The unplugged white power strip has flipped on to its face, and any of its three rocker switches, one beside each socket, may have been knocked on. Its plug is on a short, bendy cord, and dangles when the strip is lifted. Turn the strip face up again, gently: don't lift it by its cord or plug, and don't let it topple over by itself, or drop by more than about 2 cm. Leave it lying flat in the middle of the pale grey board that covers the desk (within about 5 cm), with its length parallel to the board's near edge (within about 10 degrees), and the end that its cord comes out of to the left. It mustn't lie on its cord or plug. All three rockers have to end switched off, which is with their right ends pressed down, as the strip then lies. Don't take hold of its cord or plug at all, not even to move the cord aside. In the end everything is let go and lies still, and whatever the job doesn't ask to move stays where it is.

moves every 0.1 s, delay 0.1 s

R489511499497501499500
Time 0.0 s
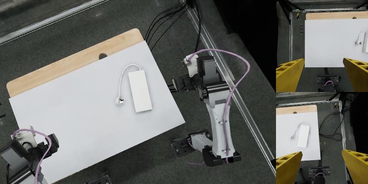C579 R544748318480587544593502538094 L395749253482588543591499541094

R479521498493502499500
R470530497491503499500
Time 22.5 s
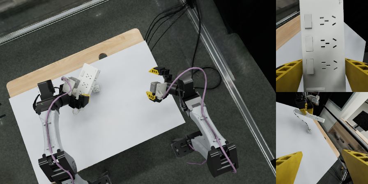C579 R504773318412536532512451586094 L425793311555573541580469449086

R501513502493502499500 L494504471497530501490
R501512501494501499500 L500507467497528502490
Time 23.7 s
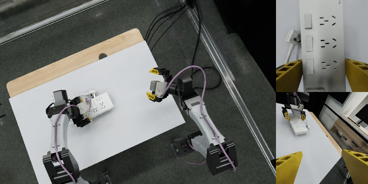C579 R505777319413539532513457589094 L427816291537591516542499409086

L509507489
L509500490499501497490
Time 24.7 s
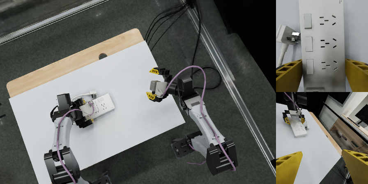C579 R505777319413538532513457589094 L428823291535591522541506409086

L511506482492500496490
L511506482492500496490
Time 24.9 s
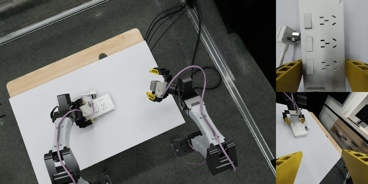C579 R505777319413538532513457589094 L428823291535591522541506409086

L511506482492500496490
L511506482492500496490
L511506482492500496490
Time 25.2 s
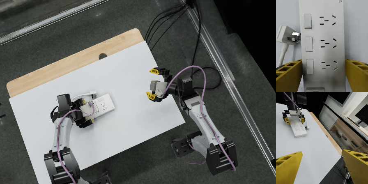C579 R505777319413538532513457589094 L428823291535591522541507409086

L510506483492500496490
L509505484492500496490
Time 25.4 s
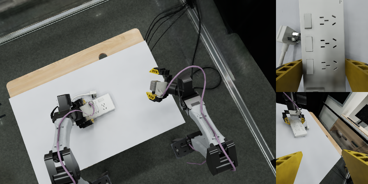C579 R505777319413538532513457589094 L428823291535591523541507409086

L508505485493500496490
L506505486493500497490
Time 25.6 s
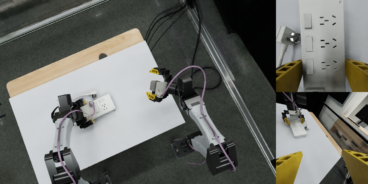C579 R505777319413538532513457589094 L429823290536591522541506409086

L505504488494500497490
L504504488494500497490
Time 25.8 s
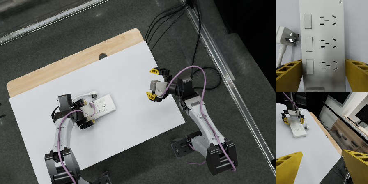C579 R505777319413538532513457589094 L430823290536591521541505409086

L504504489494500497490
L503504490495500498490
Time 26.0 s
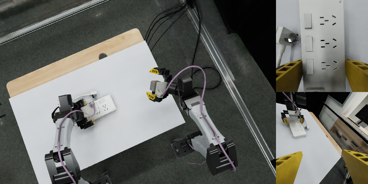C579 R505777319413538532513457589094 L430823289537591520541503409086

L501503494497500499490
L499502499
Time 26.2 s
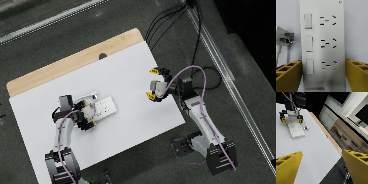C579 R505777319413538532513457589094 L431823287538591517541500409086

L498501501
L498501501
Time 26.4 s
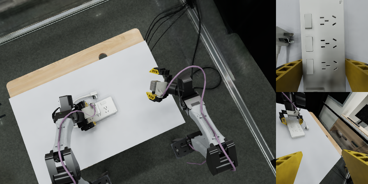C579 R505777319413538532513457589094 L431823287538591517541499409086

L498501501
L498501501
L498501501
L498501501
L498501501
L498501501
L498501501
L498498503
L497495505501500501490
L497492507503500501514
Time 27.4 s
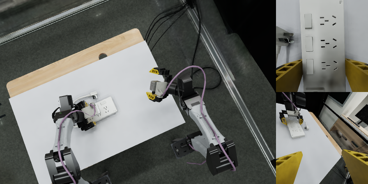C579 R505777319413538532513457589094 L431823287539591516541499409086

L496489508505500502509
L496483508506500502508
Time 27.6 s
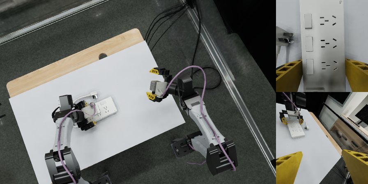C579 R505777319413538532513457589094 L431823287539591516541498409089

L496477510508500502500
L496470511510500503500
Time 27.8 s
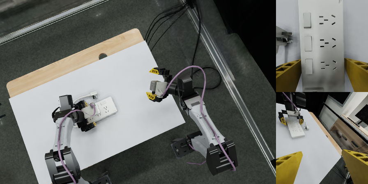C579 R505777319413538532513457589094 L431824286539591515541497409093

L496464512512500503500
L497456513514501503500
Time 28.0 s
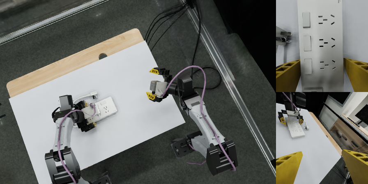C579 R505777319413538532513457589094 L431823286539591515541497409093

L497452513515500503500
L508458521510501502500
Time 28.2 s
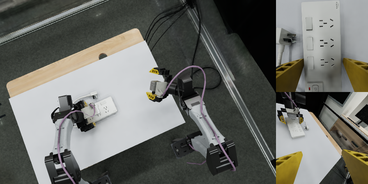C579 R505777319413538532513457589094 L431820286538591517541500409093

L518465529505500501500
L517472528504500501500
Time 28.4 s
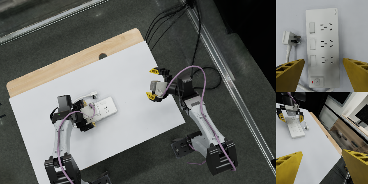C579 R505777319413538532513457589094 L432815288537591519541502409093

L518481526500499500500
L515488519497498499500
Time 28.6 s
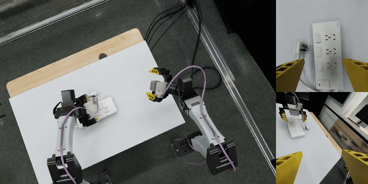C579 R505777319413538532513457589094 L436812292538591519538503408093

L514487521497497499500
L512485519
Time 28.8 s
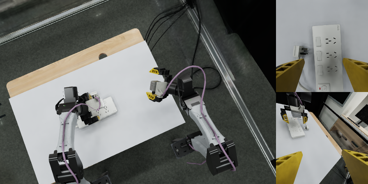C579 R505777319413538532513457589094 L438813295538591515539499408093

L508489512502498500460
L503493509503498500460
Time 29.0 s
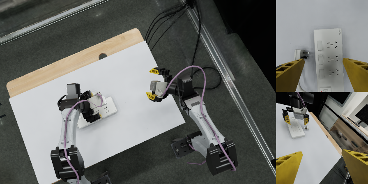C579 R505777319413538532513457589094 L441813296539591513539496408084

L500494509504498500460
L499496509505498501460
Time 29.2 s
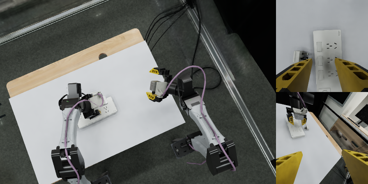C579 R505777319413538532513457589094 L441813296539591512539495408050

L499497510505498501460
L499499510506498501473
